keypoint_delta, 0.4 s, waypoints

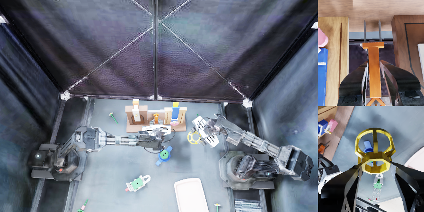R 194 1049 347, -27 96 8, 57 22 -79, 43. L -6 1142 472, -2 68 74, -100 2 -5, 17. Camera 1267, 1 90 44, 100 -1 0

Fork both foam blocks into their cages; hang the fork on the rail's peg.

R500500500525509466476490534 L500500500481501499519500501
